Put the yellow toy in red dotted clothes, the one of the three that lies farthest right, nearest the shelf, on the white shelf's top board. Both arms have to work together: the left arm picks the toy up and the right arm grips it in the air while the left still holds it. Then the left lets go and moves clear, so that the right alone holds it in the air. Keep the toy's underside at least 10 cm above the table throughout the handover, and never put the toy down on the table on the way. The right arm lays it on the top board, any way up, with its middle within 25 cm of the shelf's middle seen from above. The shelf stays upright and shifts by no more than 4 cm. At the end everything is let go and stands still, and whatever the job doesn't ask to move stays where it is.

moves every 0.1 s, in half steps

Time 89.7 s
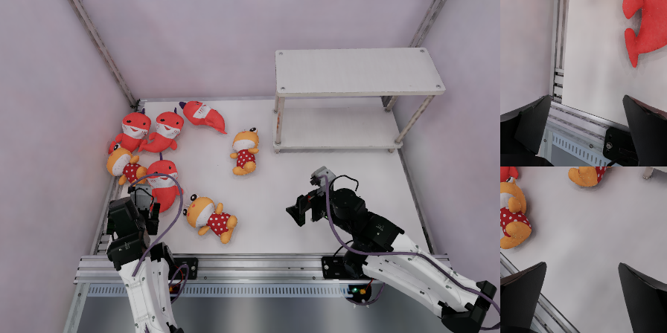C560 R532701334441543569580518557091 L401713324460568561589546508090

L510484508500500496500
L517468516499502491500
L537442532499502482500
L547412545503498477500
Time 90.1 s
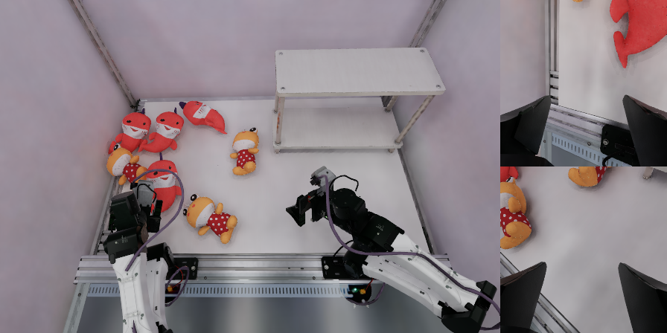C560 R532701334441543569580518557091 L405710327467572560591541501090

L562402560504496469500
L573408566502492462500
L570428561500490461500
L570444556500490463500
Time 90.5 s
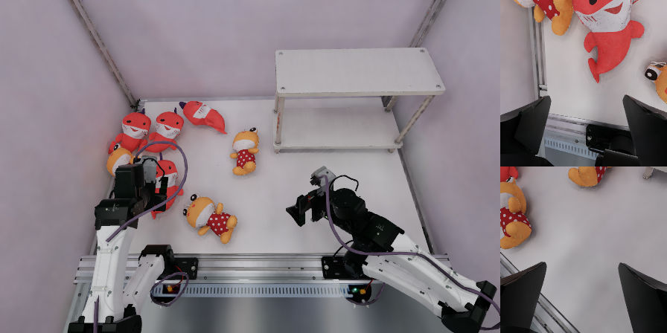C560 R532701334441543569580518557091 L415698338480578559596526498090

L567454548502490464500
L570458550503494465500
L575460554504496463500
L578464557504498463500
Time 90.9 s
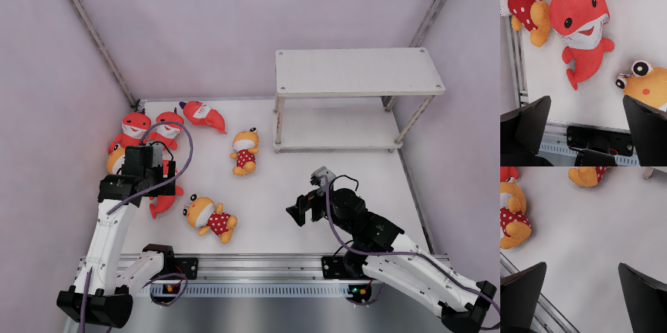C560 R532701334441543569580518557091 L425694346490582556599513499090

L581468561504500463500
L582470565505500461500
L585470568507502462500
L587468574509502461500
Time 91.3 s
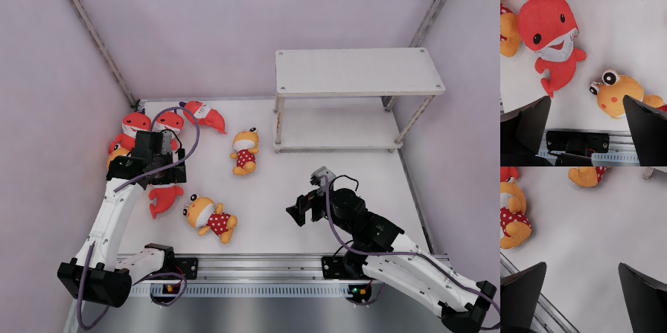C560 R532701334441543569580518557091 L435694354502585553600498499090

L590468577509502461500
L589470579509502461500
L591474580509502461500
L591476580512504460500
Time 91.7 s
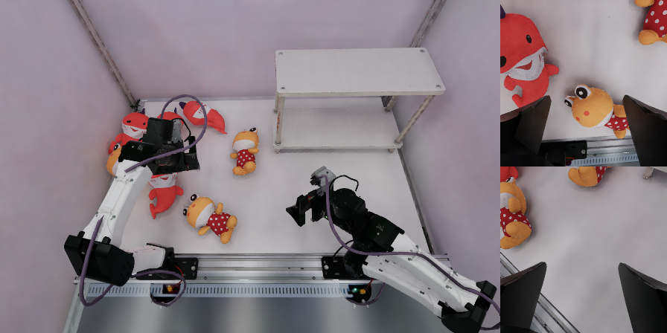C560 R532701334441543569580518557091 L445695364514585551599484499090

L591476580512504460500
L593478580512504460500
L594478583512504460500
L595482581511504461500
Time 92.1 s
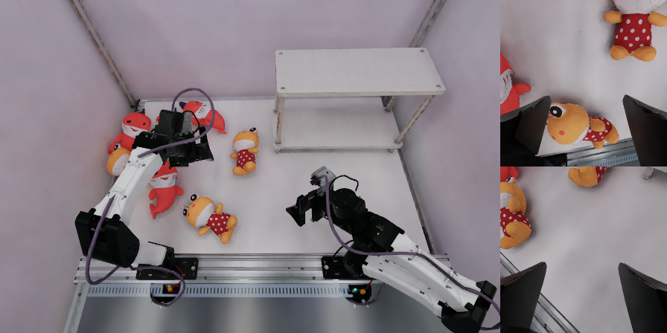C560 R532701334441543569580518557091 L456698373526583549595470499090

L591486580513504462500
L591490580513504462500
L589492579512504464500
L586496576513504467500
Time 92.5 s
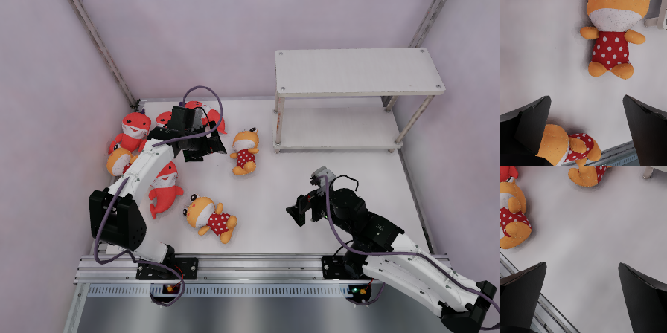C560 R532701334441543569580518557091 L465702381536580549592460499090

L579496571513504468500
L570492563514504471500
L555482550514504476500
L548480541515504480500
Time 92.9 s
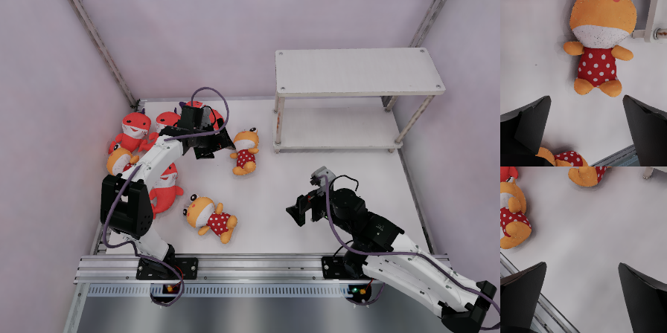C560 R532701334441543569580518557091 L473708389543576549587451499090

L544480535514504482500
L541484532513506484500
L536490528510506485500
L533492524507504488500
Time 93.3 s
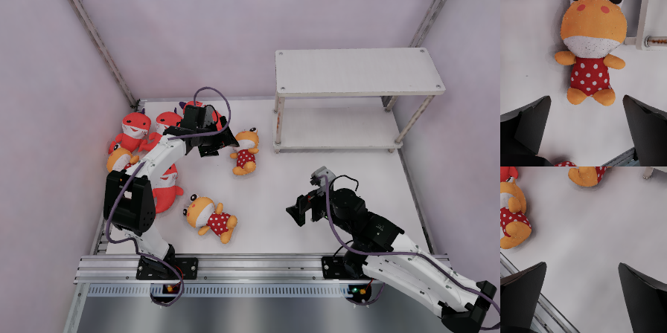C560 R532701334441543569580518557091 L476709392546573550585448498090

L527488518507504488500
L528490516506504490500
L528488516506504490500
L528494516506504490500
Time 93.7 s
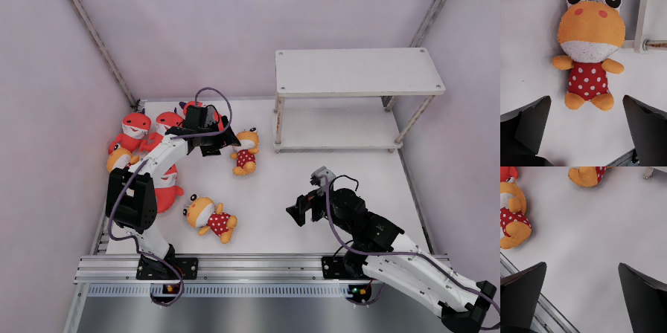C560 R532701334441543569580518557091 L477710394547572550584446498090

L527494513506506490500
L523488512506506490500
L520484508506506491500
L517484505506504491500
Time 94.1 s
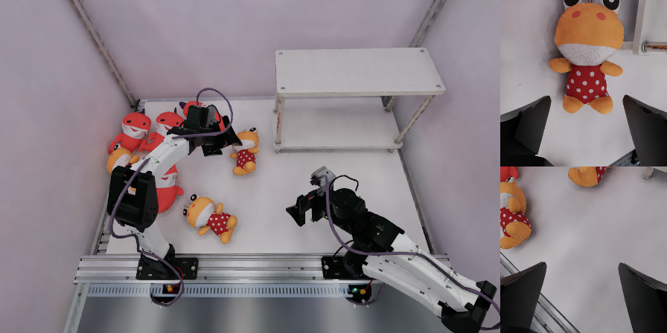C560 R532701334441543569580518557091 L478711394548572551584445497090

L517486505505504493500
L517486505505504493500
L517486505505504493500
L517486505505504493500
L516486504505504493500
L517486505505504493500
L516486504505504493500
L516486504505504493500
L517486505505504493500
L517486505505504493500
L516486504505504493500
L516486504505504493500
L517486505505504493500
L517486505505504493500
L516486504505504493500
L516486504505504493500
L516486504505504493500
L517486505505504493500
L516486504505504493500
L516486504505504493500
L514488503504504495500
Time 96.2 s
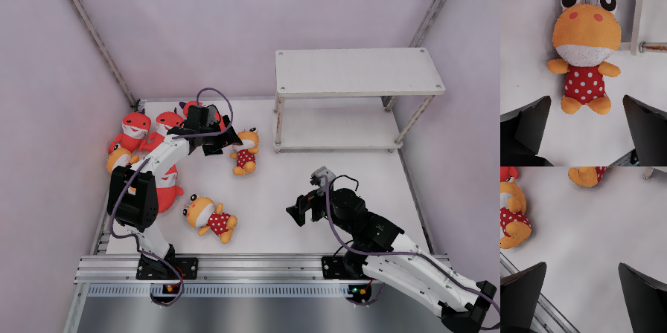C560 R532701334441543569580518557091 L479710395549571551583445497090

L512488503504504495500
L512490503504504495500
L515496500499506497500
L518504499494510500500
L525518493486516503500
L530524490478520506500
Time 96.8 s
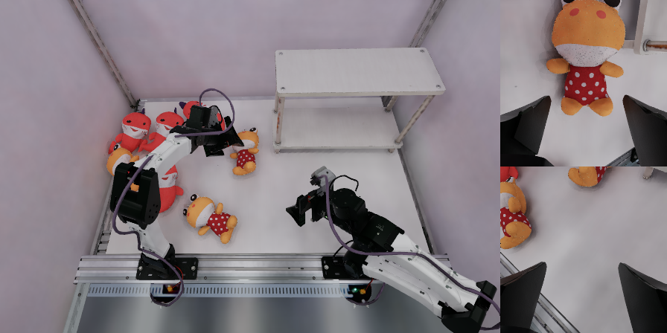C560 R532701334441543569580518557091 L480714395550573547584445497090

L538536485475526509500
L541548478470530511500
L543556474471528512500
L537556472475524509500
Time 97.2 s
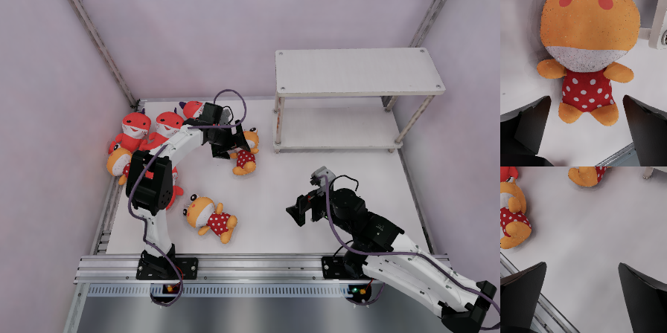C560 R532701334441543569580518557091 L486723394549582531586450496090

L532544474480518507500
L523520481488514502500
L521508491494510500500
L521504496498508499500
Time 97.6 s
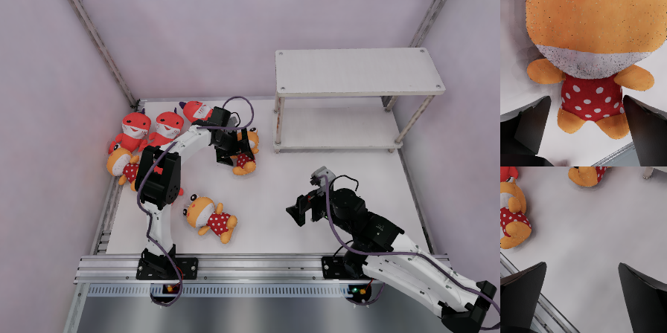C560 R532701334441543569580518557091 L489730391548585522588452495090

L521504496498508499500
L522506498499508497500
L519504501499506497500
L519502506501506496500
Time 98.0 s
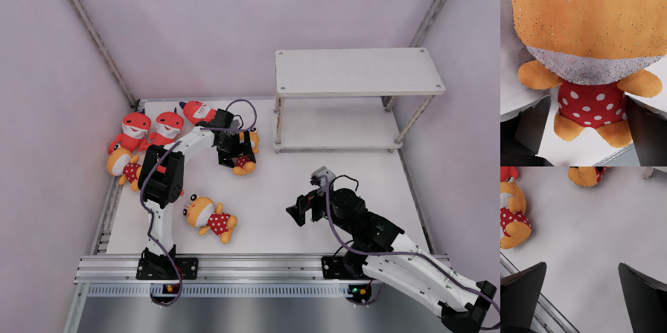C560 R532701334441543569580518557091 L490733390547586519588453495090

L521500506503504497500
L521500506503504497500
L519496507504504495500
L516492509504504495500
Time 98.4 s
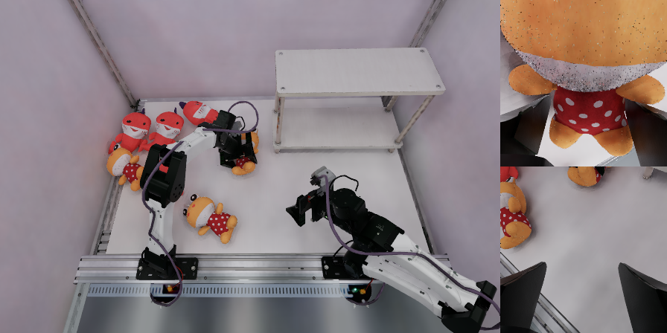C560 R532701334441543569580518557091 L492735390547586519588453494090

L511490509
L510490508
L510490508
L510490508
L510490508
L510492506
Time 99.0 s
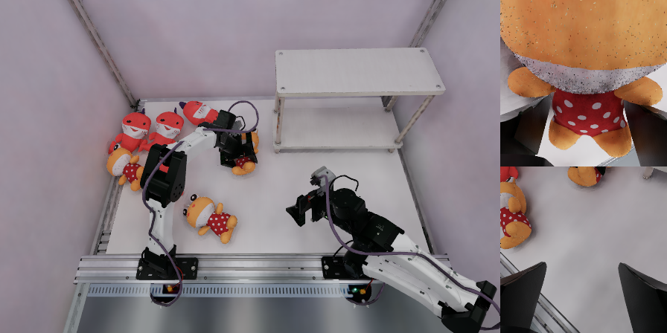C560 R532701334441543569580518557091 L492734390548586519588452494090

L509492506
L506492502
L506494502
L506494502
L506494502
L504494501
L504494501
L504494501
L504494501
L504494501
L504494501
L504494501
L502496501
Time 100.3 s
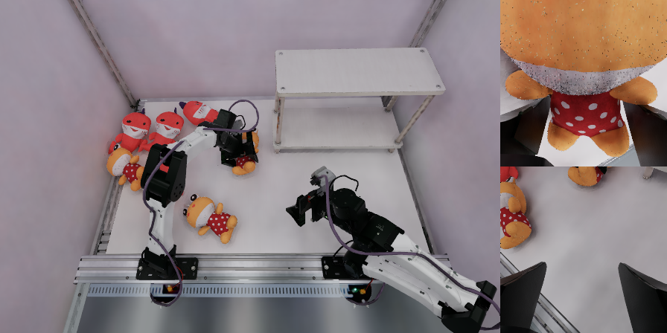C560 R532701334441543569580518557091 L493734391549585519587451493090

L502496501
hold
hold
R500500500500500500486 L501498498500500500460
R500500500500500500486 L501498498500500500460
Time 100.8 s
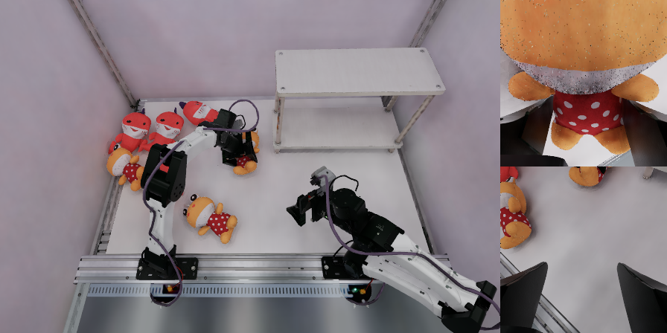C560 R532701334441543569580518557083 L493734391549585519587451493080

R500500500500500500489 L500498500500500500460
L500498500500500500460
L501498498500500500460
L501498498500500500460
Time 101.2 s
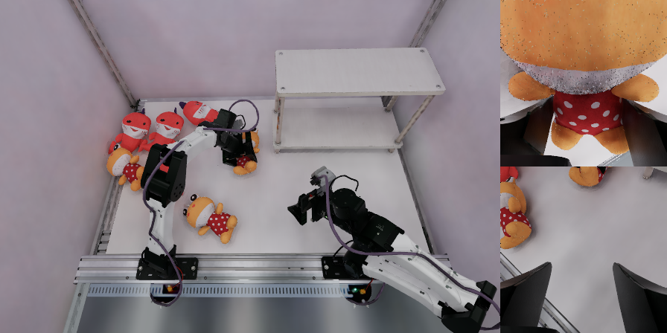C560 R532701334441543569580518557077 L493734391549585519587451493078

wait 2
R494488509507500499500 L499478497500498500490
R489476517514500497500 L498456495501496498490
R480456535526500495500 L499416491503492497490
R472432549539500494500 L499380487504488495490
R464402563551502497500 L500338483508480490490
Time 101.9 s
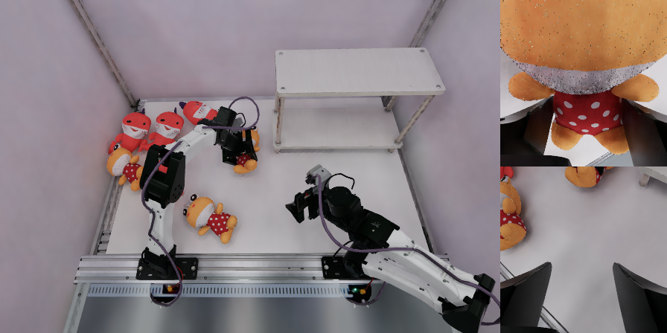C560 R530701336442542570580512559077 L493730390549585519587451494078

R472408553545504501500 L501356487510482491490
R471396557551504501500 L498352484509478489490
R469388556554508500500 L499358480506470490490
R462374562561510499500 L504352474505462487490
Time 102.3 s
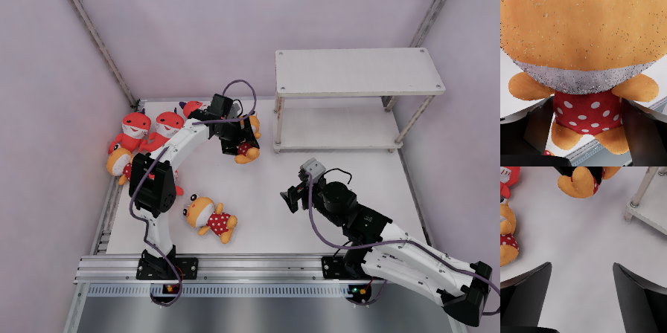C560 R525690344443529577580496560077 L496707389553580529583445498078

R457364565563512499500 L511336472509454482490
R459358563565516500500 L517322474515450478490
R467358556561520503500 L516334481516448476490
R471360546559522504500 L514356486515446478490
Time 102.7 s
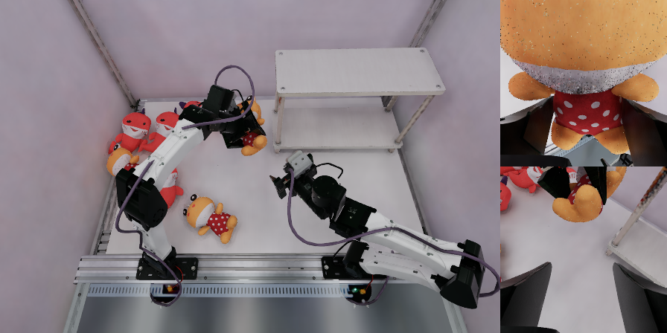C560 R518679351446513583581480555077 L500686386555572541578437506078

R479374537552522506500 L507392492511450483490
R486388529545522507500 L503414497509454484490
R494402521536518508500 L497432503507460488490
R498418516529516509500 L490442504508466490490
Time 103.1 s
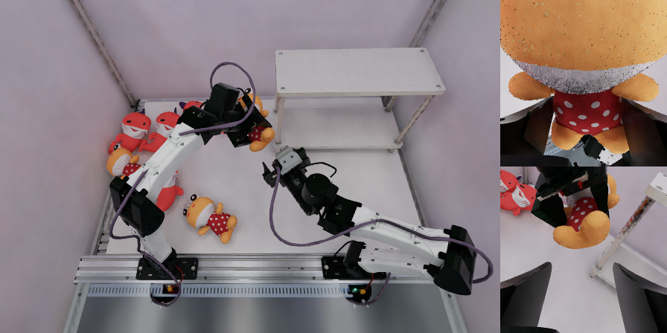C560 R513668356453497588584467544077 L505675383553567553570431517078

R503438510519512507500 L484450507509474493490
R504452506514508508500 L481456505509480495490
R504462501508504507500 L479460504509484495490
R503466499508504507500 L480462503509488495490
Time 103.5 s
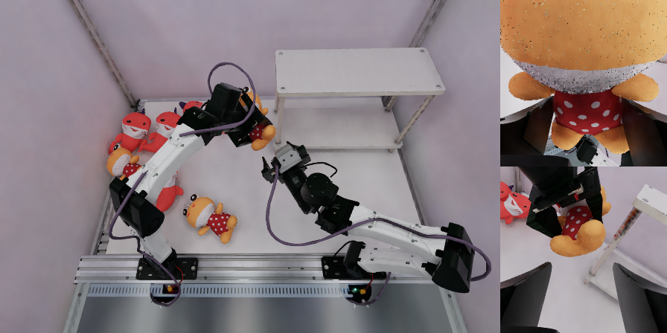C560 R513665357455492589585466540077 L505673384550566556569430521078

R501470498506502507500 L481462503508490497490
R501470498506502507500 L482464501508490497490
R501472498504502506500 L482464501508490497490
R501474498504502506500 L481468503508490497490
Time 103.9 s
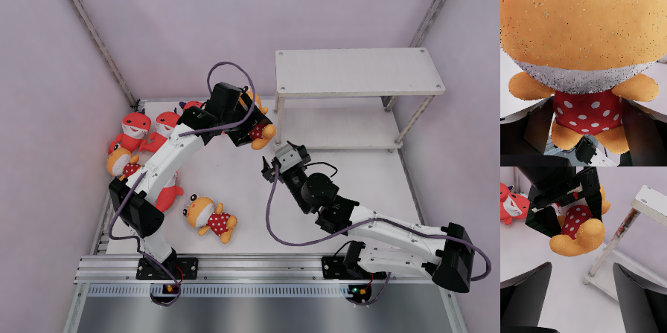C560 R513664357456492589586466539077 L505673384551566556568430521078

R501474498504502506500 L482468501508490497490
R501474498504502506500 L482468501508490497490
R499474497504502506500 L481470503508490497490
R499474497504502506500 L482470501508490497490
R498478499504500506500 L482468501508490497490
R500484500 L482470501509490499490
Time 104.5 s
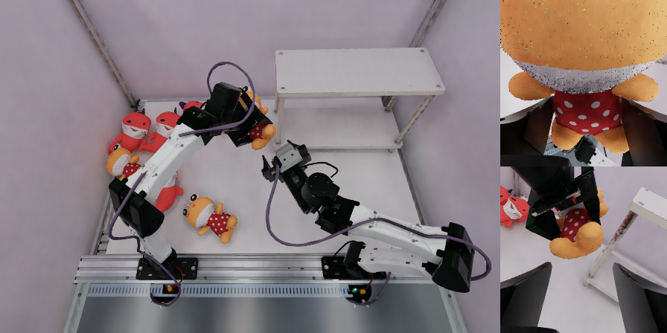C560 R513663357456491590586467538077 L505672384551566556568430521078

R500486500 L482470501509490499490
R500486500 L482468501510492497490
R500486500 L482468501508492497490
R500486500 L482468501508492497490
R500486500 L482468501508492497490
R500486500 L482468501508492497490
R500486500 L482470501508492497490
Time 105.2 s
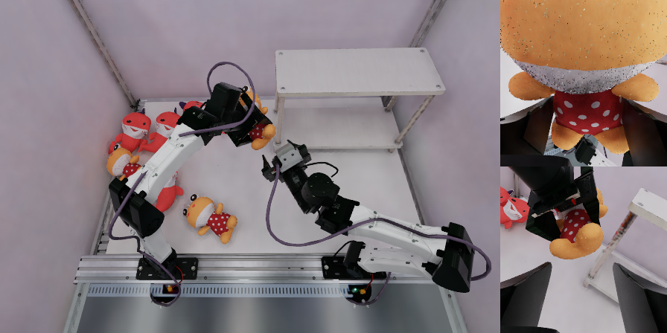C560 R513662357457490589586467538077 L505673384550566556568430521078

R500488500 L481470503508492497490
R500492500 L482470501508492497490
R500496500 L481470503508492497490
L481468503508492497490
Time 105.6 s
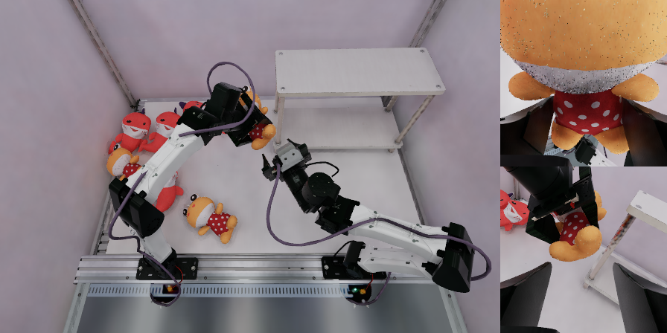C560 R513661357457489589587468538077 L505673384550566556568430521078

L482470501507492499490
L482468501508492497490
L480468503508490497490
L481470503510492497490
L481470503508492497490
L481470503508492497490
R499500513496502505500 L491484501504496500490
R496504526492502510500 L500500500500500500490
R490506548488502514500
R487514559487502516500
R483514558486500518500
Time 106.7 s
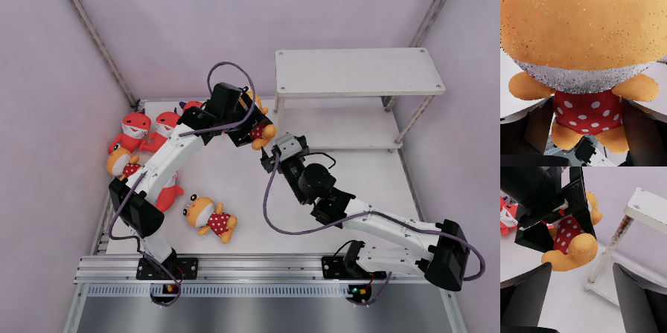C560 R513661363460490591589472536077 L505672384551566556568430521078

R482512538490496515500 L497498503
R482502529492496514500 L497498503
R483498526495496513500 L497498503
R485496526496498511500 L497498503
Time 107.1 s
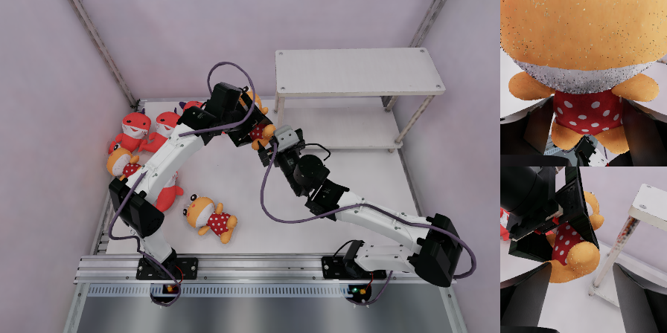C560 R510662369460492591590477537077 L505672384551566556568430521078

R488502525494498509500 L497498503
R491504522495498507500 L497498503
R492502520497498507500 L497498503
R492502520498498506500 L497498503
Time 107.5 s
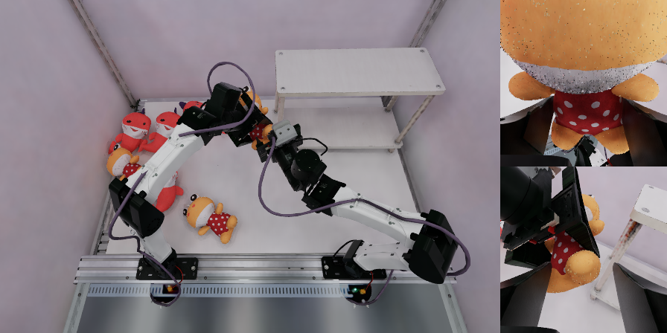C560 R509662372460492591590479537077 L505672384551566556568430521078

R490502520498498506500 L497498503
R492502514496498505500 L497498503
R496502509498498506500
R499502504
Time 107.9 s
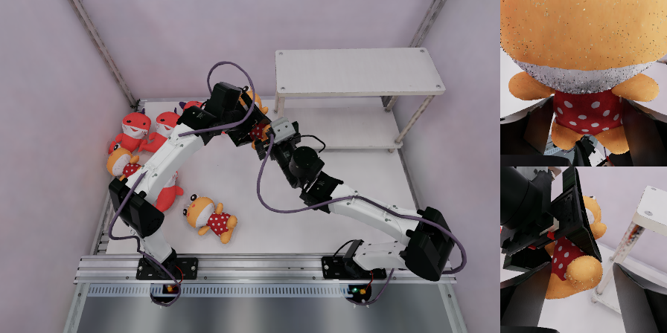C560 R508661374460492591590480538077 L505672384551565556568429521078

R500504504
R500506504
R500506504
R500506504
R500506504
R502506505
R500506504
R500506504
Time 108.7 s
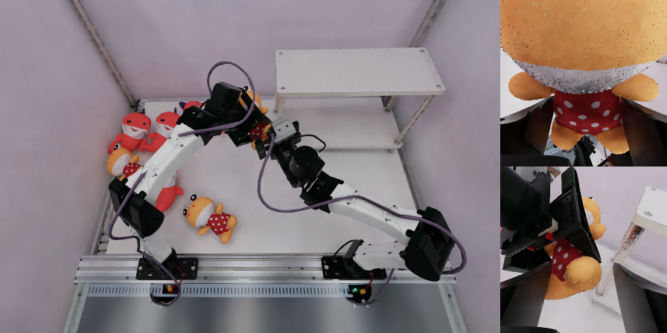C560 R508661374460491591590481538077 L505672384551566556568430521078

R499506502
R499506502
R499506502
R501506503
R499506502
R501506503
R501506503
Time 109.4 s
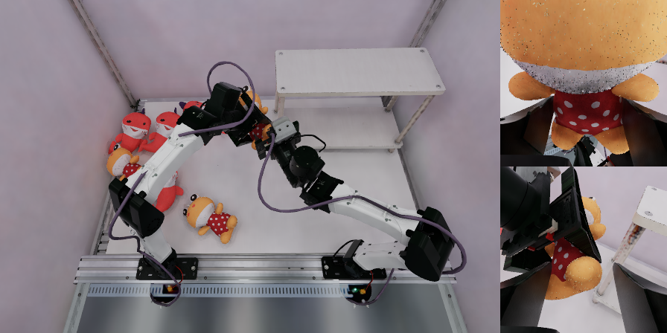C560 R508661374459491591590481539077 L505672384551566556568430521078

R501506503
R501506503
R499506502
R499506502
R499506502
R500506500
R500504500
R500504500
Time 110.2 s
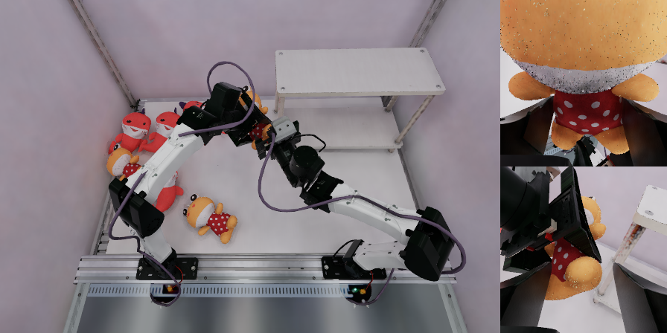C560 R508661374459491591590482539077 L505672384551566556568430521078

R500504500498500499460
R500504500498500499460
R500504500498500499460
R498504499498500499460
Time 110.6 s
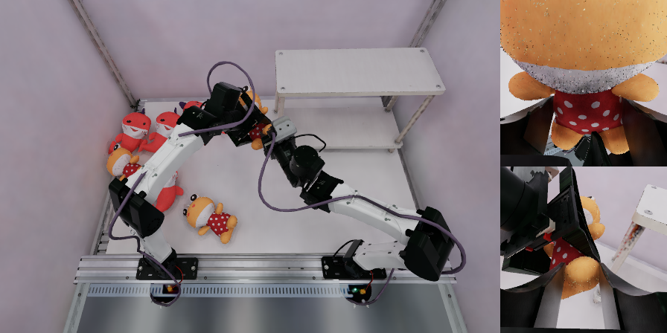C560 R508661374460491591591482538041 L505672384551566556568430521078

R498504499498500499460
R498504499498500499461
R498504499498500499461
R498504499
R498504499
R498504499
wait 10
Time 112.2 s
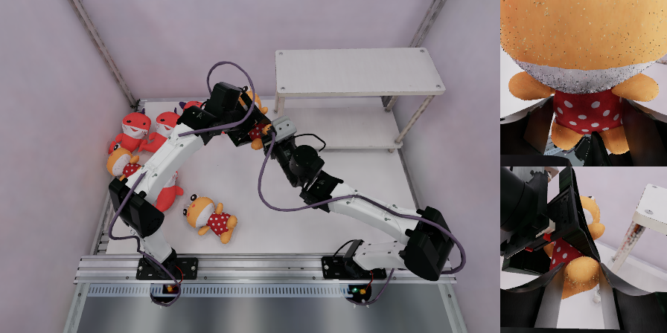C560 R508662374460492591591482538041 L505672384550566556568430521078

L502500501500500500514
L500500500500500500513
L488486493500500500512
R503496499 L477474487
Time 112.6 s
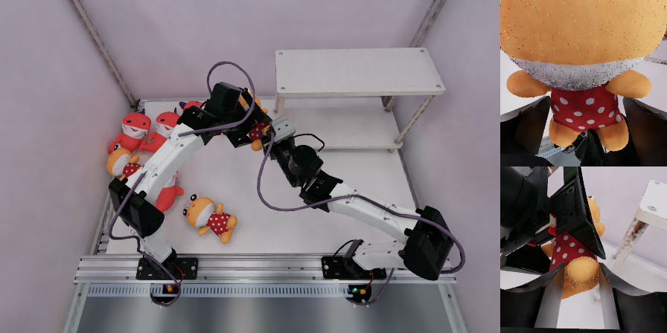C560 R508663375460494591590482539041 L505672384550566556568430521090

R503492499 L457458472
R503492499 L441442459
R503492499 L437438458
R503490499 L428434447
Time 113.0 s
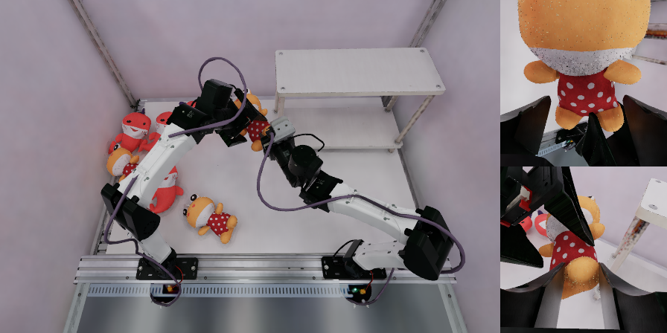C560 R508664375460495591590482539041 L499666382549565557568430522090

R503488499 L424442442
R501488498 L423458439497506503500
R503470499 L418466437495506502500
R504452500 L417472434495506502500
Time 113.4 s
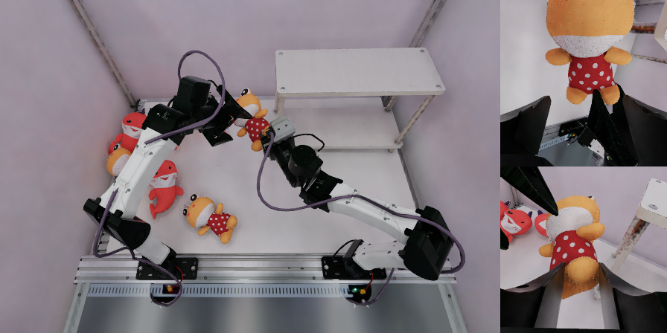C560 R508663375460495591590482539041 L488658377549564559567429521090

R506450500 L434482443493506501500
R510428502502500505490 L443490445493506501500
R516418504 L454502449492508503500
R518418503499500504490 L460510456490508504500
